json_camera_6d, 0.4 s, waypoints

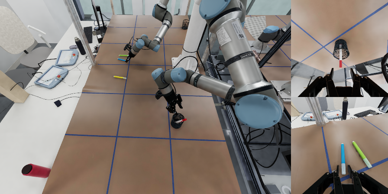R -204 -405 1480, -53 31 79, 36 -76 54, 35. L 227 95 910, 52 76 39, 61 -65 45, 60. Camera 989, -1 -58 -81
{"right": {"position": [-0.204, -0.405, 1.480], "rotation": [-0.771, -0.568, -0.289, 0.361, -0.762, 0.537], "gripper": 0.035}, "left": {"position": [0.227, 0.095, 0.910], "rotation": [-0.601, -0.005, 0.799, 0.608, -0.651, 0.453], "gripper": 0.060}}

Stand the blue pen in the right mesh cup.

{"right": {"position": [-0.206, -0.404, 1.483], "rotation": [-0.774, -0.565, -0.286, 0.361, -0.765, 0.533], "gripper": 0.000}, "left": {"position": [0.227, 0.094, 0.910], "rotation": [-0.601, -0.007, 0.799, 0.609, -0.652, 0.452], "gripper": 0.060}}
